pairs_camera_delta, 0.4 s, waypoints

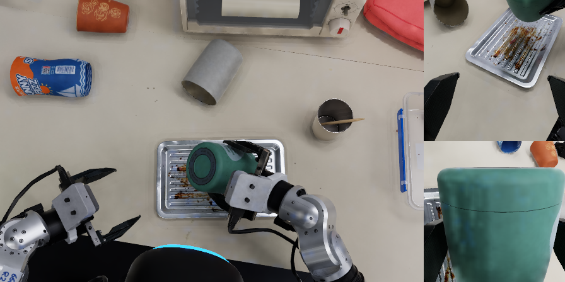R 16 44 860, -77 -35 53, 33 -93 -14, 78. L -141 87 857, 80 -33 50, 48 85 -21, 81. Camera 940, 0 -25 -97

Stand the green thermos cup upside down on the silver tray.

R: position x=+2 y=-6 z=-11 rotation rx=+2.3 ry=-22.3 rz=+12.7 grip=-41 | L: position x=+0 y=+0 z=+0 rotation rx=+0.0 ry=+0.1 rz=+0.0 grip=+1
